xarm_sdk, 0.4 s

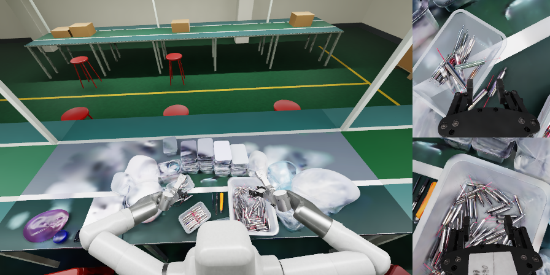R 420 -233 190, 62 23 -75, 35 -94 0, 50. L 472 212 93, 60 -21 -77, -42 -90 -8, 34. Camera -68 36 1161, 69 1 -72, -2 -100 -3
right.set_servo_cartesian([420.3, -233.0, 190.0, -179.8, -41.5, 20.4])
right.set_gripper_position(610)
left.set_servo_cartesian([471.7, 211.6, 92.6, -174.4, -39.0, -28.6])
left.set_gripper_position(410)

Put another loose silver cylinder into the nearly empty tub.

right.set_servo_cartesian([420.3, -232.9, 189.9, -179.8, -41.5, 20.3])
right.set_gripper_position(604)
left.set_servo_cartesian([451.1, 198.1, 75.3, -174.2, -47.7, -30.4])
